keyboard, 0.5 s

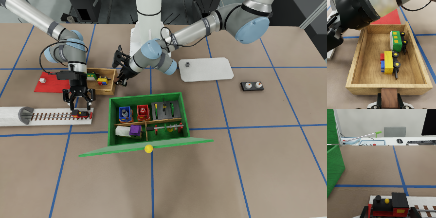R -374 661 290, 4 50 -86, -100 0 -5, 75. L -219 670 471, -64 76 1, 2 0 100, 27. Camera 707, 4 91 42, 100 -5 0

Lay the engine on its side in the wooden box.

R> f2 s5 L> x27
